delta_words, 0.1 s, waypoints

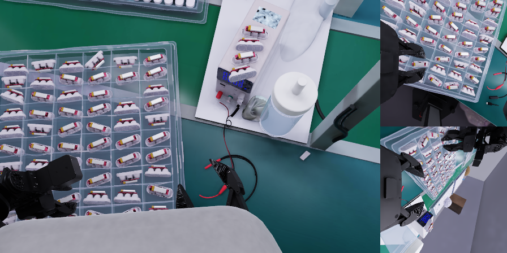R 9 767 152, -46 25 85, 73 -44 52, 82. L -274 867 113, 23 97 10, 37 1 -93, 32. Camera 891, 0 95 31, 100 0 0

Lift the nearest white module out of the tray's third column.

R right 1 down 1 near 1 tipaway 0 close 1 L down 3 near 1 tipaway 0
